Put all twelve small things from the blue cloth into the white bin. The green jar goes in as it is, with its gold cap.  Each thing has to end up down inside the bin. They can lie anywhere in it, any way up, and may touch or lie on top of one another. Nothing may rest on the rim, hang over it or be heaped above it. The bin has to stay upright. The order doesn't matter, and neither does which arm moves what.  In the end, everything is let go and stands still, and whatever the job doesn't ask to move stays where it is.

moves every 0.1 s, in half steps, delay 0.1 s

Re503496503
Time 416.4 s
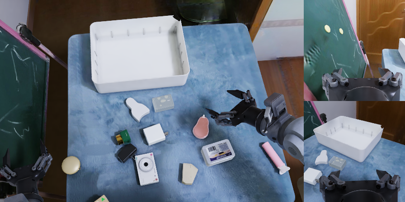C565 R545719355449559562577499564090e638672237 L407719322471530591595500530090e457708168

R501498503501496496500e509486512
R505496504501492492500e517472523
R508494507502490488500e525458537
R505492510503486486500e529444549
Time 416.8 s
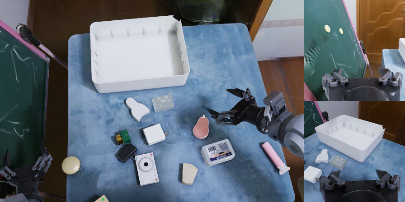C565 R545718356448561560573495568090e641667242 L407719322471530591595500530090e457708168

R500490511502482482500e531432562
R494488511503478480500e528420576
R484486509503476480500e522410587
R474486508502472477500e512404596
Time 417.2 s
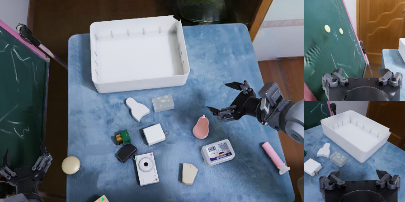C565 R543715358448567553561485578090e645652256 L407719322471530591595500530090e457708168

R460486505502468477500e499398608
R445488499502466477500e484396615
R431494490500464477500e467398620
R416498478499460478500e449402624
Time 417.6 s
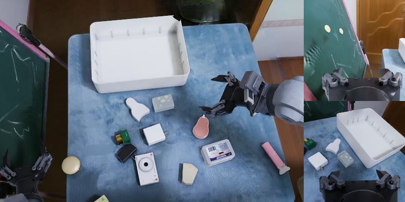C565 R532713357448575541537476590090e642631279 L407719322471530591595500530090e457708168

R402504465499458480500e431412622
R395512449496456482500e412420619
R386518433493456483500e397430616
R384522420493456485500e385442607
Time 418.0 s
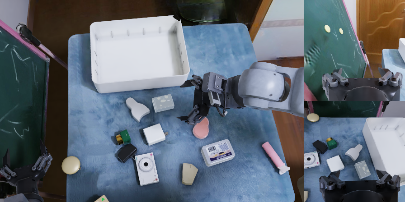C565 R513714348449582525509476597090e629616301 L407719322471530591595500530090e457708168

R384526403491456488500e376456596
R391532391489456490500e370468583
R399534379489458490500e365480573
R407532373488462492500e368490559
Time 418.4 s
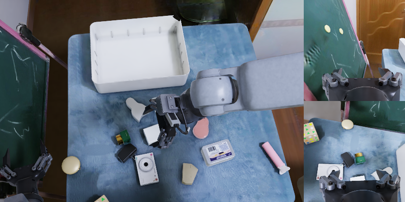C565 R488721325452588501473484595090e600607321 L407719322471530591595500530090e457708168

R418530368488464493500e375498546
R433526374488466493500e383504535
R445522380488470493500e396508524
R455518395489476496500e411510517
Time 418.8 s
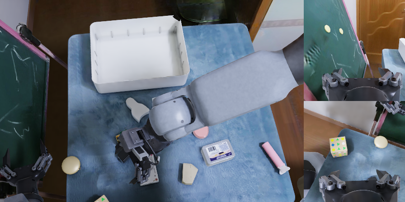C565 R475726301458589484452493588090e579606328 L407719322471530591595500530090e457708168

R465514413492480497500e428510510
R478510437494486498500e449508505
R486504461496492499500e471506503
R495502485e491504501
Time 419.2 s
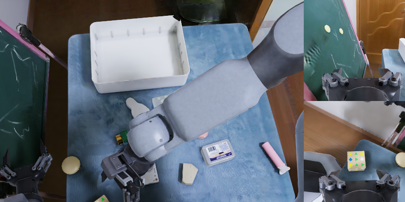C565 R469728285463589475441499581090e566608331 L407719322471530591595500530090e457708168

hold
hold
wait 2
R490514499500500500491
R483530494499500502491
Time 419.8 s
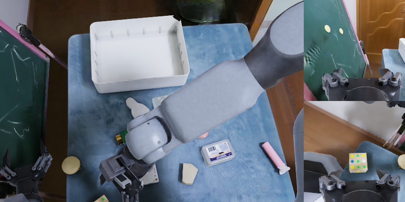C565 R468729284463589474441499581089e564609331 L407719322471530591595500530090e457708168

R483538489499500502493
R484540490e455508501
R484540490e449506499
R488542493
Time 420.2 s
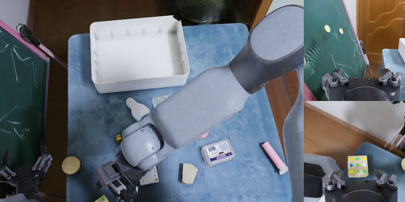C565 R465736282462589473441499581082e557613332 L407719322471530591595500530090e457708168

R486540491
R487540489
R490530492498500499489
R493522495500500500489
